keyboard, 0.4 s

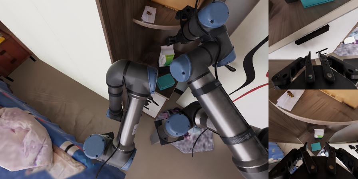R 212 545 518, -10 88 47, 98 -1 21, 69. L 77 1051 424, 23 77 60, 65 34 -68, 30. Camera 1648, 0 91 42, 100 0 0

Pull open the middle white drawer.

R> x1 L> a4 f67 i20 e13 j17
